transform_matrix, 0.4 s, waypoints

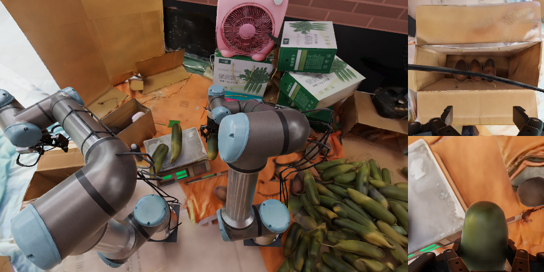R 417 -3 218, -27 -1 -96, -7 -100 3, 65. L 209 652 421, -1 0 -100, -18 98 0, 88. Camera -195 43 1211, 54 0 -84, 4 -100 2
right matrix: 0.962 -0.067 -0.265 0.417 -0.073 -0.997 -0.013 -0.003 -0.263 0.031 -0.964 0.218; gripper: 0.065
left matrix: -0.984 -0.175 -0.005 0.209 -0.175 0.985 -0.001 0.652 0.005 0.000 -1.000 0.421; gripper: 0.088

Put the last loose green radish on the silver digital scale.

right matrix: 0.954 0.084 -0.287 0.433 0.086 -0.996 -0.005 0.094 -0.287 -0.020 -0.958 0.159; gripper: 0.025
left matrix: -0.985 -0.175 -0.005 0.209 -0.175 0.985 -0.001 0.652 0.005 0.000 -1.000 0.421
